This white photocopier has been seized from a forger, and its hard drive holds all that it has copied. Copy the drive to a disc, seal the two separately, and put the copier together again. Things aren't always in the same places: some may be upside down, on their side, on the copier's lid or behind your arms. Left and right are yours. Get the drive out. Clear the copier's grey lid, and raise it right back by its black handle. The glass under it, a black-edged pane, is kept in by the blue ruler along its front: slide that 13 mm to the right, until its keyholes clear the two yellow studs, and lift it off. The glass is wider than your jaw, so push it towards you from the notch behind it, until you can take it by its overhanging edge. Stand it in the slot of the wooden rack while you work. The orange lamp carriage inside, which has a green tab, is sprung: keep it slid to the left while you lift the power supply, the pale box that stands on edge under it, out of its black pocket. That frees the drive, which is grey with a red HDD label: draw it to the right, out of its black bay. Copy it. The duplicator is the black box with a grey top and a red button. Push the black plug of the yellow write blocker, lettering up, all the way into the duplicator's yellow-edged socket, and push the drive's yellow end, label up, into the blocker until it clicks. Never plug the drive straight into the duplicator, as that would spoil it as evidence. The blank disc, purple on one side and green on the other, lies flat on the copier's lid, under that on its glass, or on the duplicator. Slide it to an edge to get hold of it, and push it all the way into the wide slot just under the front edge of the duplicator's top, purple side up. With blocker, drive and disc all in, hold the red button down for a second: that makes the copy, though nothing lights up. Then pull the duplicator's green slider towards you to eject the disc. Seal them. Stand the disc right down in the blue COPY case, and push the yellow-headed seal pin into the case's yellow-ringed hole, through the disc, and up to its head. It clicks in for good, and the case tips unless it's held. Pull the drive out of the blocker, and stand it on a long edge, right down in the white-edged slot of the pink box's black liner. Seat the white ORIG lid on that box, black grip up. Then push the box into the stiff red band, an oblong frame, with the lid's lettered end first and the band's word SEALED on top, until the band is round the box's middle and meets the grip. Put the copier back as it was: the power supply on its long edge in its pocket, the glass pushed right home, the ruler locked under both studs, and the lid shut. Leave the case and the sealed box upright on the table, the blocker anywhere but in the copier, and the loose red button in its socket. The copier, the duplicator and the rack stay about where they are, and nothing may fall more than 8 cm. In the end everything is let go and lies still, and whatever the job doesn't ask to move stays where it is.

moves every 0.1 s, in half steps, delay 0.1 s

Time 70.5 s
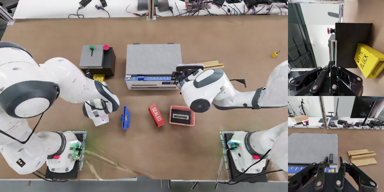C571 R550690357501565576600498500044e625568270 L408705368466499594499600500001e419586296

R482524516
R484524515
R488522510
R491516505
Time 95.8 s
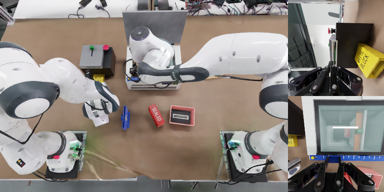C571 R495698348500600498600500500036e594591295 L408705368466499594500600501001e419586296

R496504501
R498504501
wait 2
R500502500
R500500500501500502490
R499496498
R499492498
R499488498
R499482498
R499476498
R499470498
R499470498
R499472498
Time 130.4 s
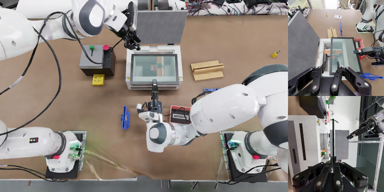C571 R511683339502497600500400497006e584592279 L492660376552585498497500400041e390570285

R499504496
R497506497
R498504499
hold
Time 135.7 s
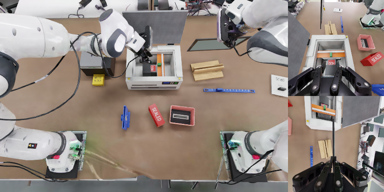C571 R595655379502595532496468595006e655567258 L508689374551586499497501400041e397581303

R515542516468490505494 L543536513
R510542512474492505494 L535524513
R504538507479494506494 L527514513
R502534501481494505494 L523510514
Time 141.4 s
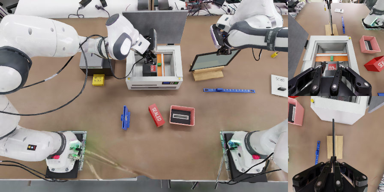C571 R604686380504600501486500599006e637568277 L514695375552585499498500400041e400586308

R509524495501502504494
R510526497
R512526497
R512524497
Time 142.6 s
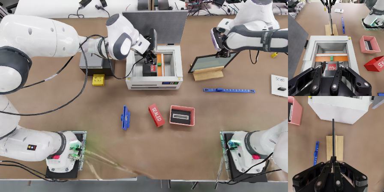C571 R605692380500600501486499599006e635568279 L514695375552585499498500400041e400586308

R507522494
R507522494
R509522493
R509522493
R509522493
R509522493
R503510497
R499500498
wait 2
R499500498500500500540
R499500498500500500540
R499500498500500500540
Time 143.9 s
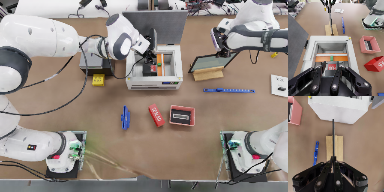C571 R605692381500600501486499599012e635568279 L514695375552585499498500400041e400586308

R501500498500500500527
R502500499500502500514
hold
hold
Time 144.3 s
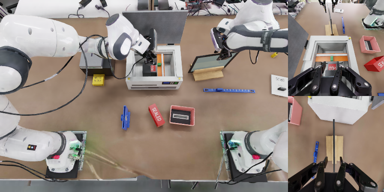C571 R605692381500600501486499599045e635568279 L514695375552585499498500400041e400586308

hold
hold
hold
hold
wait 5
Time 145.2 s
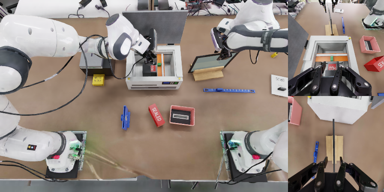C571 R605692381500600501486499599045e635568279 L514695375553585499498500400041e400586308

hold
L509514502
L515528502
L523540502
L530548502
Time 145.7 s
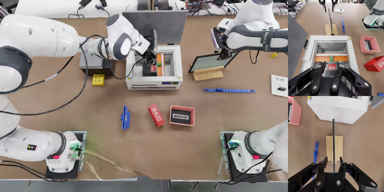C571 R605692381500600501487499599045e635568279 L514696375552585498498499400041e401586309

L529542506
L528540511
L525536514507500502500
L523532514507500502500
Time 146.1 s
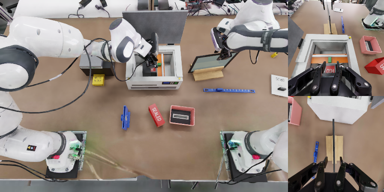C571 R605692381500600501487499599045e635568279 L516701373553585497498497400041e402589311

L521530515507502502500
L518528513507502502500
L517528516507502502500
L517530516507502504500
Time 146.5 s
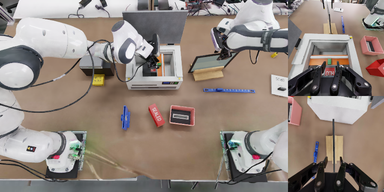C571 R605692381500600501487499599045e635568279 L519703373554584497498497400041e404591313

L515528515509502504500
L512522513509502504500
L510518514509500504500
L508514512507502504500
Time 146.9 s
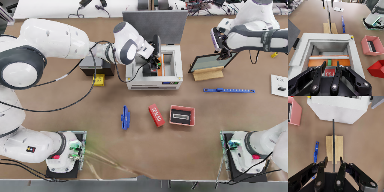C571 R605692381500600501487499599045e635568279 L520705374554584497498497400041e405593314

L506514513507502504500
L506514513507502504500
L507512510505500503500
L506510507
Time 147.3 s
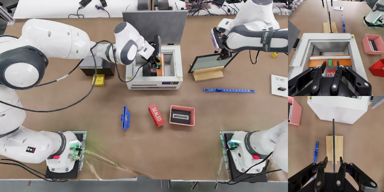C571 R605692381500600501487499599045e635568279 L520706375553585498497500400041e406593314

L505504503
hold
hold
L496496501
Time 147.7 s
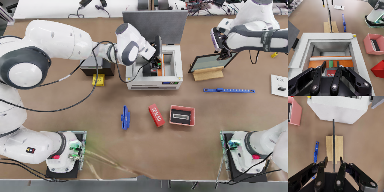C571 R605692381500600501487499599045e635568279 L521707375552585499498500400041e407594315

L496498499
L498498499
L497498497
L497498497
L497498497
L497498497
L497498497
L497498497
L497498497
L497498497
L497498497
L497498497
L497498497
L497498497
L497498497500500500460
L497498497500500500460
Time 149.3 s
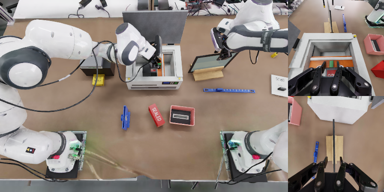C571 R605692381500600501486499599045e635568279 L521707376553585499498500400040e407594314

L497500497500500500461
L497500497500500500477
L497500497500500500486
L497500497500500500486
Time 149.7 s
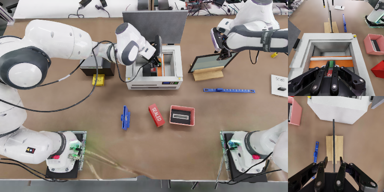C571 R605692381500600501486499599045e635568279 L521707376553585499498500400015e407594314

L497500497500500500486
hold
hold
hold
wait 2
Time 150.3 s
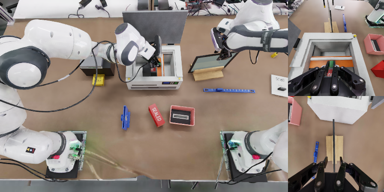C571 R605692381500600501487499599045e636568279 L520707376553585500498501400015e406594314

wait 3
R501478498 L480500497
R501456498 L460500499
R499430498500502500516 L435500498
R499410496498504499516 L418500498
R486416494498518499515 L408500499
R473430491499534498500 L404500498
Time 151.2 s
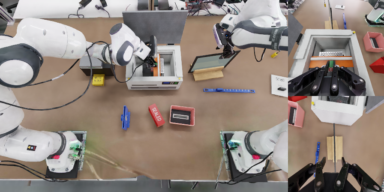C571 R605683380499600501489499599060e639567276 L513707376553585500499500400015e401591314

R456452490499544496500 L402500499
R445468489498550494500 L402500499
R436480493496550495500 L408500499
R430486497496552495500 L413500500
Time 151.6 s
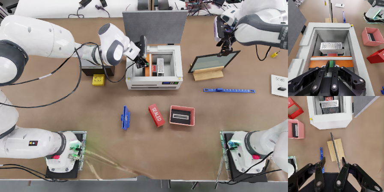C571 R598676377498600502512499599061e642567272 L500707376552585500499500400015e393587313

R423492501496552495500 L425500500
R416498503496554495500 L437500499
R407506503496554495500 L458500499
R400516506495552495500 L475500499
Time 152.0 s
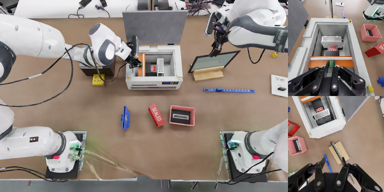C571 R587673375498600503539498592061e640567272 L490707376552585500499500400015e388585311

R422520510495538495500 L487500499
R420524510493536498500 L493500498
R413528510493540498500 L496500499
R424524511493534498500
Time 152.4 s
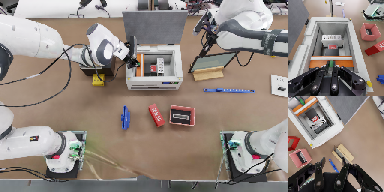C571 R577673374499600503558498581061e635567274 L488707376552585500499501400015e387584310

R413528508493536498500
R404532506494540500500
R414532506494534500500
R408536505494536500500
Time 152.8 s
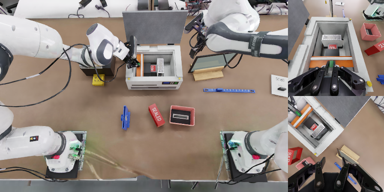C571 R566675372500600503573498568061e630568276 L488707376552585500499501400015e387584310

R402540507494540500500
R413538508494534500500
R407546510496536499500
R401552510496540499500
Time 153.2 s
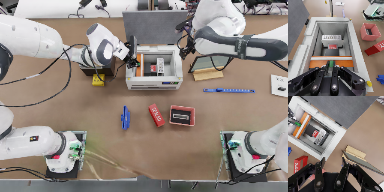C571 R556677371500600503584498554061e624570279 L488707376552585500499501400015e387584310

R412550511496534501500
R406556512494536502500
R402562515494540502500
R416558518494536502500
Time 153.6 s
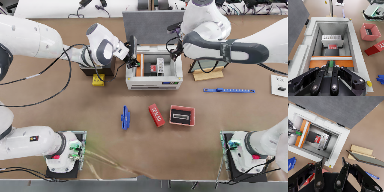C571 R545681370500600503593499537061e617573282 L488707376552585500499501400015e387584310

R414564520496536499500
R417566522496534499500
R421566521496532501500
R427564521494528502500
